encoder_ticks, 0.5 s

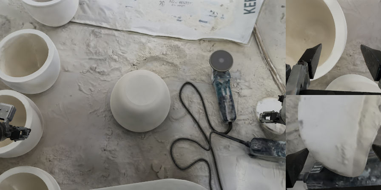R joints -51 22 -21 76 106 -39 26, 305 -532 77, 4 -6 -100, -36 -93 4, 95. L joints 38 -12 30 -112 -87 42 -21, 375 324 233, 29 -10 -95, -34 -94 -1, 60. Camera 94 -23 1201, 33 -5 -94, -14 -99 0
1467,2300,1812,2910,3250,1605,2343,95,2476,1911,2389,771,1060,2526,1803,60

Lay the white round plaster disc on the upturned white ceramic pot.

1470,2252,1728,2966,3257,1659,2318,57,2476,1911,2389,771,1060,2526,1803,60
